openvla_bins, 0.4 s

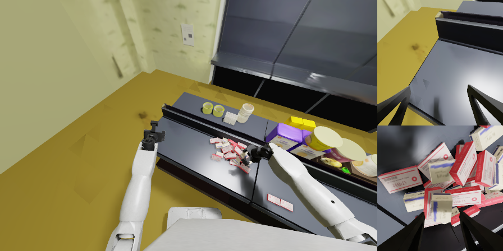R 404 204 837, -14 35 92, -56 -80 22, 54. L -227 47 847, -6 -29 96, 99 11 10, 89. Base. Camera 896, 0 -58 -82

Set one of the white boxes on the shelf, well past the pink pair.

125 135 144 128 128 128 154 128 128 128 128 128 128 252 128 128 128
